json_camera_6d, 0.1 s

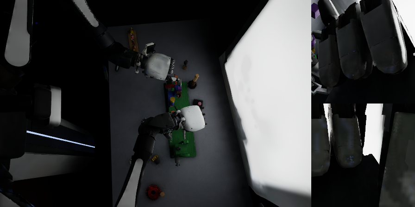R 116 56 765, -5 -31 95, -99 10 -2, 27, tips 34 98 69, 35 45 75, 22 72 5, 35 72 -11, 50 70 -24. L 44 -122 785, 21 58 78, 88 23 -41, 89, tips 29 -131 75, 34 -14 79, 19 -71 12, 34 -70 -2, 41 -78 -26. Camera 866, 0 -29 -96
{"right": {"position": [0.116, 0.056, 0.765], "rotation": [0.092, 0.946, 0.311, -0.994, 0.104, -0.023], "gripper": 0.027, "thumb": [0.034, 0.098, 0.069], "index": [0.035, 0.045, 0.075], "middle": [0.022, 0.072, 0.005], "ring": [0.035, 0.072, -0.011], "little": [0.050, 0.070, -0.024]}, "left": {"position": [0.044, -0.122, 0.785], "rotation": [0.418, -0.778, 0.468, 0.883, 0.229, -0.409], "gripper": 0.089, "thumb": [0.029, -0.131, 0.075], "index": [0.034, -0.014, 0.079], "middle": [0.019, -0.071, 0.012], "ring": [0.034, -0.070, -0.002], "little": [0.041, -0.078, -0.026]}}

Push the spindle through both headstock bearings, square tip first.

{"right": {"position": [0.116, 0.063, 0.764], "rotation": [0.094, 0.946, 0.312, -0.994, 0.109, -0.029], "gripper": 0.000, "thumb": [0.034, 0.098, 0.069], "index": [0.035, 0.045, 0.075], "middle": [0.022, 0.072, 0.005], "ring": [0.035, 0.072, -0.011], "little": [0.050, 0.070, -0.024]}, "left": {"position": [0.044, -0.122, 0.785], "rotation": [0.418, -0.778, 0.468, 0.883, 0.229, -0.409], "gripper": 0.094, "thumb": [0.029, -0.130, 0.075], "index": [0.034, -0.015, 0.079], "middle": [0.019, -0.071, 0.012], "ring": [0.034, -0.070, -0.002], "little": [0.041, -0.078, -0.026]}}
